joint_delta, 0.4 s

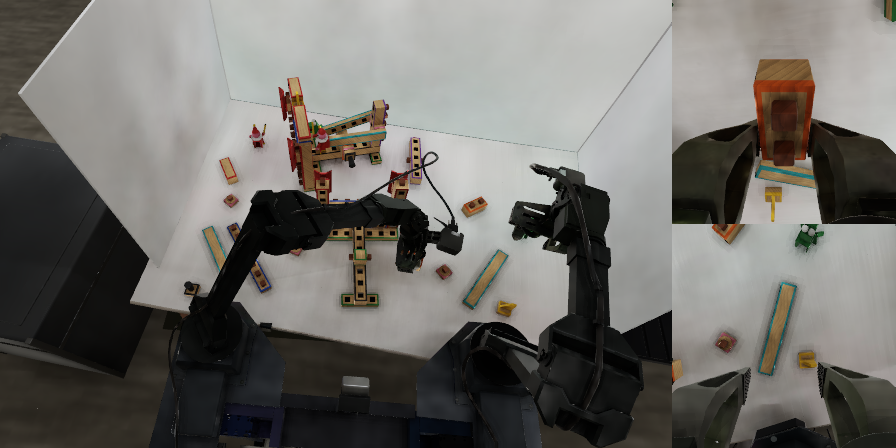R joints -20 -32 42 2 68 -1, 221 -357 254, 18 -6 -98, -34 -94 -1, 53. L joints -57 31 3 -16 47 58, 239 -145 82, -6 -25 -97, 97 -26 0, 31. Camera -197 31 996, 50 3 -87, 7 -100 1

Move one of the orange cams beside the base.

R500500500500500500501 L496514511491479511469
